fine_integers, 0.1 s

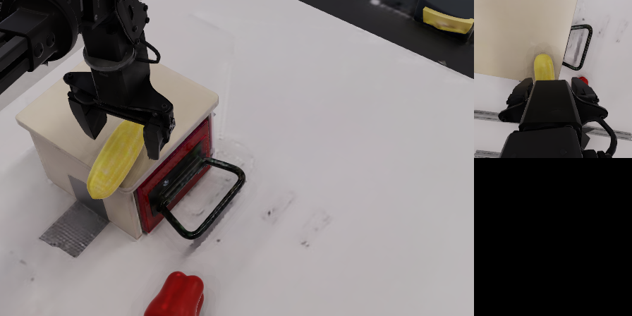R 284 118 162, 1 -2 -100, 23 -97 2, 52. Camera 55 -185 615, 47 36 -80, 61 -79 0
28353,11768,16225,31030,3581,70,5180

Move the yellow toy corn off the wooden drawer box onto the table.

27829,12842,16057,31036,4402,107,5180
